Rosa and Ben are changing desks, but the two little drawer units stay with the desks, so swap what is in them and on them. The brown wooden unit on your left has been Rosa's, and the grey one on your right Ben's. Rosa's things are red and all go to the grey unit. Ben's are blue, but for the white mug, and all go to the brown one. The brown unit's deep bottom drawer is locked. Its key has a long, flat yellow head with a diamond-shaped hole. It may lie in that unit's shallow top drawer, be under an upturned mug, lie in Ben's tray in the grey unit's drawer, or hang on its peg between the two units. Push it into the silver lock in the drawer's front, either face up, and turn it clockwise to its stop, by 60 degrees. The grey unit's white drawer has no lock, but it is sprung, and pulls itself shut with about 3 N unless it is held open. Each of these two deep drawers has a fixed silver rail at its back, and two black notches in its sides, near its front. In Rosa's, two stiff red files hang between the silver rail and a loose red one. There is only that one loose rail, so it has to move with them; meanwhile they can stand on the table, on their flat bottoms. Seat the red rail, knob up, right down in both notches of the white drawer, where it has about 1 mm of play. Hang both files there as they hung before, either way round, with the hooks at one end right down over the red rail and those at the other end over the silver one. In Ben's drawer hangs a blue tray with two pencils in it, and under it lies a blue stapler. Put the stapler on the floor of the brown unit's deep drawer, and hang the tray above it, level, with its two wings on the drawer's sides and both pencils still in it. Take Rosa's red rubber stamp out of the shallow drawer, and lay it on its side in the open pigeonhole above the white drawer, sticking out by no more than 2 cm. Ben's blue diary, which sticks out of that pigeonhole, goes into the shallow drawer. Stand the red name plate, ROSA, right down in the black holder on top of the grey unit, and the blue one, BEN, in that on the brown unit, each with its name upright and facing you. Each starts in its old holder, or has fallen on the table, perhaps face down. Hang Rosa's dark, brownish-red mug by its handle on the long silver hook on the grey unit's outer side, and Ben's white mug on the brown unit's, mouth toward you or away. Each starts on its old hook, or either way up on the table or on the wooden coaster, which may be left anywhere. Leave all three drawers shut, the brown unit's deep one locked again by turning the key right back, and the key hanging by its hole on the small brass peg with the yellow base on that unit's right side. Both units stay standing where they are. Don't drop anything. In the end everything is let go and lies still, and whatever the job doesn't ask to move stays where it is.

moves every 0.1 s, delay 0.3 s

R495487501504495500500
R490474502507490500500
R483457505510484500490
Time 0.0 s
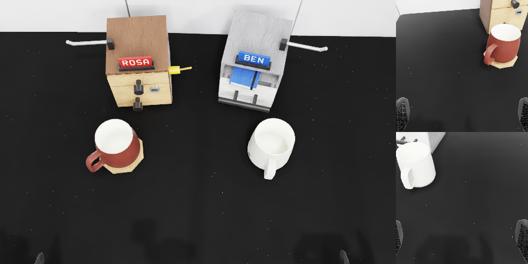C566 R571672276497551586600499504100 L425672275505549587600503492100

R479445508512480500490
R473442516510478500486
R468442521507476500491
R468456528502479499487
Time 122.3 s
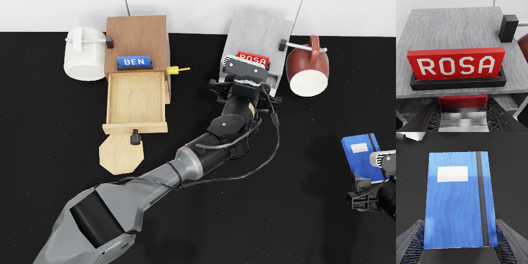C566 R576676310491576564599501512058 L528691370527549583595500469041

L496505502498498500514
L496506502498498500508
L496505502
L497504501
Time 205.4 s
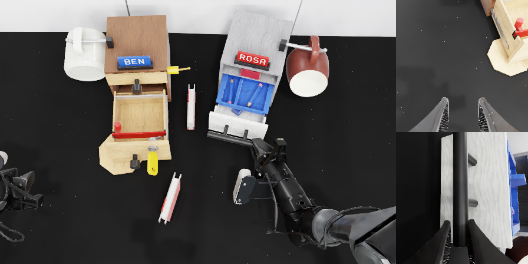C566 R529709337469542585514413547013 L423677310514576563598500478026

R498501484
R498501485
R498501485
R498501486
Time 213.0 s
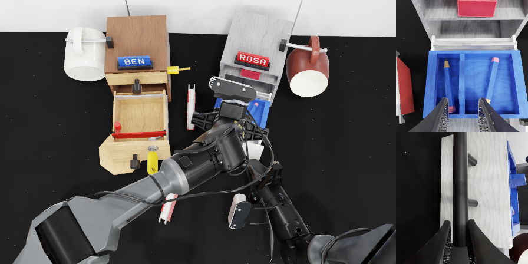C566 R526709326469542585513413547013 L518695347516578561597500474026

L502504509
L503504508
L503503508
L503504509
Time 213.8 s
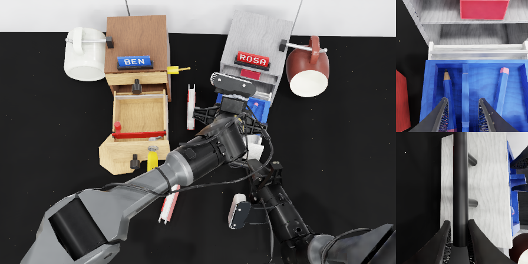C566 R526709326469542585513413547013 L518700352516578561597501474026

L501500505
L501499504
L501499503
L501499503
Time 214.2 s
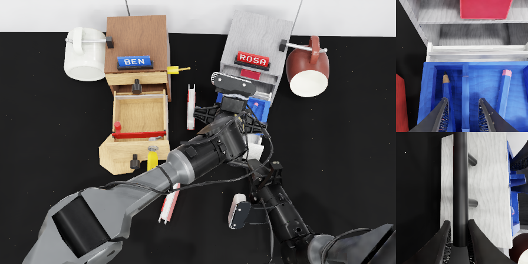C566 R526709326469542585513413547013 L519701353516578561597501474026

L501499503
L500499502501500498474
L500499501501500499474
L500500500500500499488
L497500500500500501495
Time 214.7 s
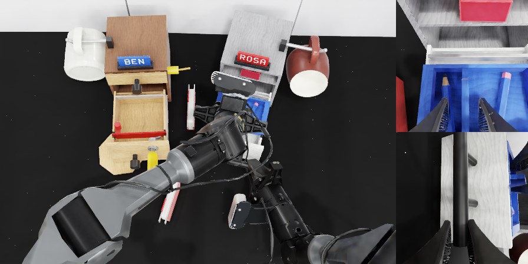C566 R526709326469542585513413547013 L519701354517577562597500474020

L497500500500500501495
L498500500500500501495
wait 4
L499488498
L500475497
L487470498500497500495
L474467499500495499495
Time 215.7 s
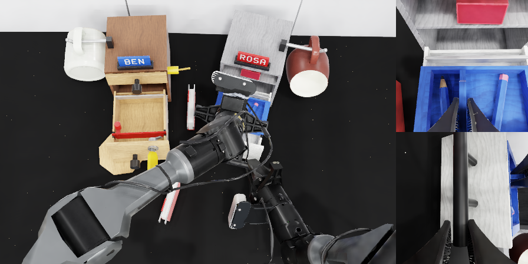C566 R526709326469542585513413547013 L519701354518577562596499473006

L465471499500493498495
L461476499500492498495
L461480498500492499495
L461480497500492499495
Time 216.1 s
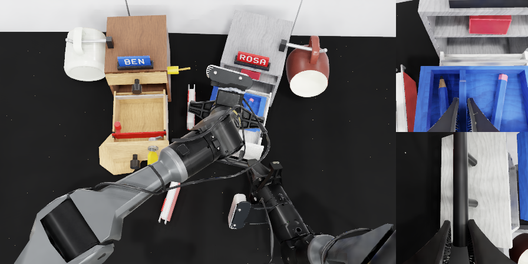C566 R526709325469542585513413547013 L515693353515577562597501475006

L474484498500494499495
L473484498501494499495
L469483498501494499495
L462481497501493499495
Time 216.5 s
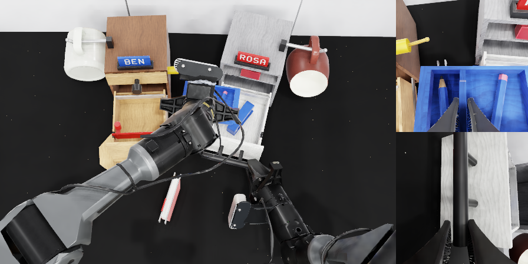C566 R526709325469542585513413547013 L501687353510577563599500484006

L473484499501494499495
L472484499501494499495
L468484499500494500495
L462481497500493500495
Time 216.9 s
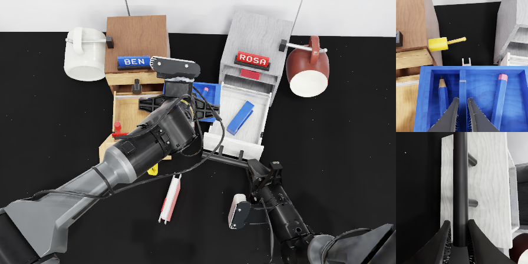C566 R526709325469542585513413547013 L491682351506577563600500490006

L473485499500494500495
L472488498500494499495
L468491496500493499495
L462491495500492499495
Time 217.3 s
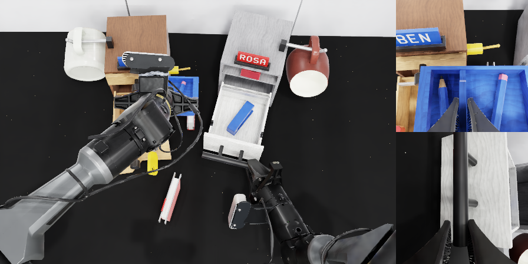C566 R526709325469542585513413547013 L480676351501577564600500498006

L472492497500494499495
L471497497500494499495
L467501497500492499495
L461504496500491499495
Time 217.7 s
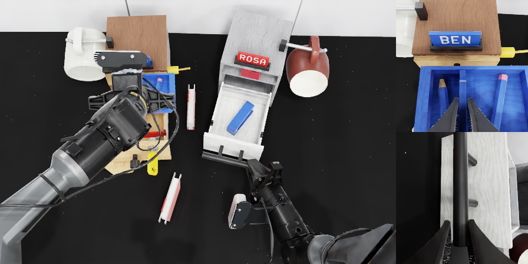C566 R526709325469542585513413547013 L469673350497577564600500505006

L473501499501493498495
L475506500502494498495
L474512500503494498495
L469517499503492499495
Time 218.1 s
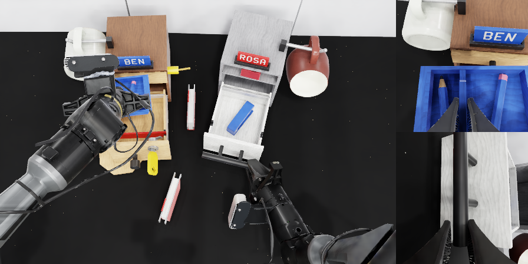C566 R526709325469542585513413547013 L457674348490578562599501514006

L478511501502494499495
L480514501502494499495
L479519501502494498495
L475526500502493498495
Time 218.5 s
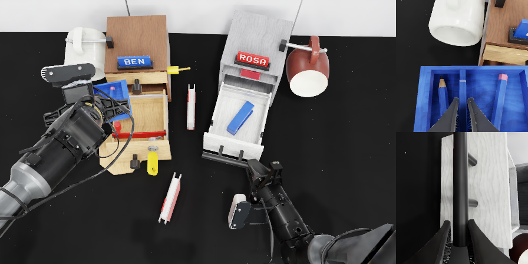C566 R526709325469542585513413547013 L447679346485578561597501522006

L483518501502495498495
L485520501503495499495
L484524501503495499495
L480530500502494499495
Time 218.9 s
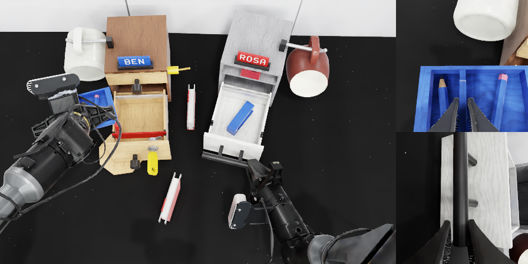C566 R526709325469542585513413547013 L439687345480578560595501530006

L485523501502496499495
L486524502501496499495
L486525502501496499495
L486526501501495499495
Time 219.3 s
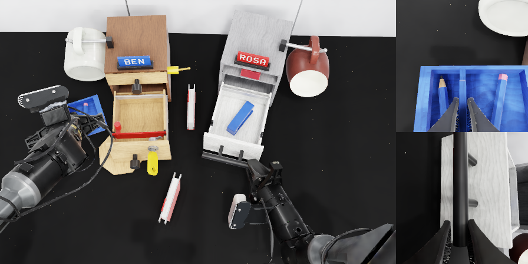C566 R526709325469542585513413547013 L432695344477577560593501536006

L487523500501495499495
L491517501501497499495
L493514502500498499495
L495513502500498499495
